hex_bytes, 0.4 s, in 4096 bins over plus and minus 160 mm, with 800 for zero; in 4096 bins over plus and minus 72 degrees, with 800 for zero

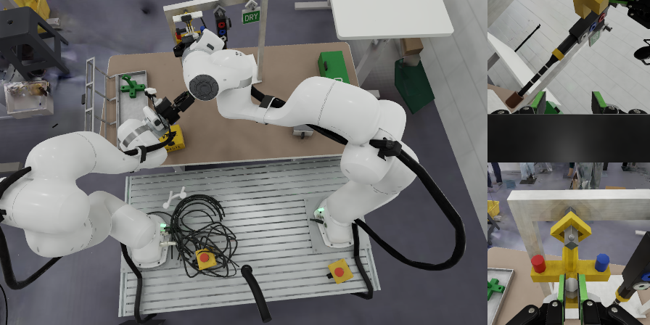R -176 724 696, -23 45 87, 97 0 25, 16. L -185 889 618, 75 -20 63, 35 -69 -63, 60. Camera 1127, -1 94 34, 100 1 0

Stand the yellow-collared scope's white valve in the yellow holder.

800800800800800800A4776E7C270B91174F7694FF
